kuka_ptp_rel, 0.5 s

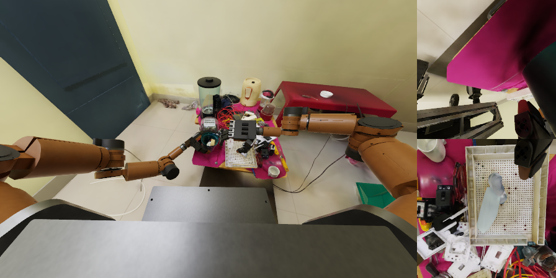R joints 163 -46 -3 75 -154 -27 39, 566 -153 97, 0 0 -100, -73 -69 0, 95, tips -94 -63 157, -137 -164 151, -112 -183 148, -37 -90 43, -19 -109 34. L joints -124 -90 -32 38 126 -43 -34, 586 -6 53, -49 -75 -44, 86 -37 -34, 115, tips -94 59 160, -152 179 142, -127 201 140, -37 90 38, -18 109 33. Torso joints 10. Base. Camera 97 -2 685, 67 1 -74, 2 -100 0

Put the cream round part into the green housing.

R: PTP_REL {A1 0.71, A2 -1.58, A3 -0.26, A4 -1.18, A5 0.13, A6 0.49, A7 0.44}
R: GRIP(94.5)
L: PTP_REL {A1 2.13, A2 4.38, A3 -0.89, A4 7.42, A5 -1.51, A6 2.28, A7 2.38}
L: GRIP(120.3)
L: SET_thumb({thumb_x -0.4, thumb_y -2.2, thumb_z 1.4})
L: SET_index({index_x -4.4, index_y 4.3, index_z -2.8})
L: SET_middle({middle_x -4.5, middle_y 4.6, middle_z -3.2})
